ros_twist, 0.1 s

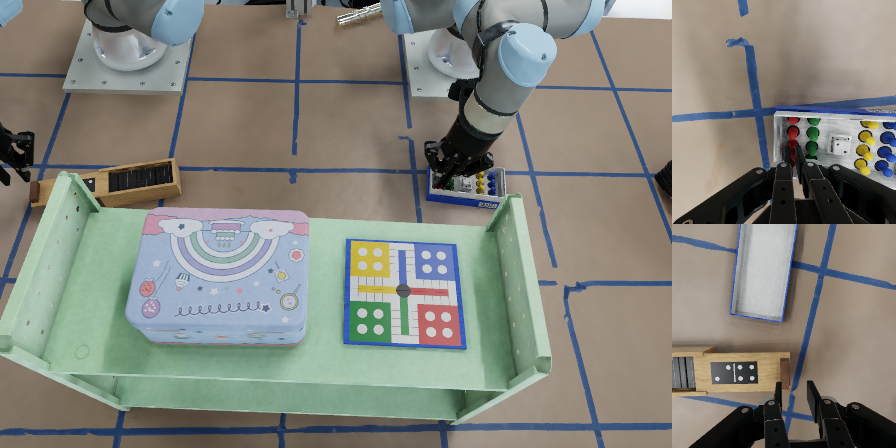R 398 -470 89, 0 1 -100, 21 -98 0, 30. L 357 282 40, 2 -16 -99, 9 98 -16, 9. Camera 889 38 807, -49 5 -87, 1 100 5

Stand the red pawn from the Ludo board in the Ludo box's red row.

right_twist: {linear: {x: 0.000, y: 0.000, z: 0.000}, angular: {x: 0.00, y: 0.00, z: 0.00}}
right_gripper: {position: 0.029}
left_twist: {linear: {x: 0.000, y: 0.000, z: 0.000}, angular: {x: -0.02, y: -0.02, z: 0.00}}
left_gripper: {position: 0.021}
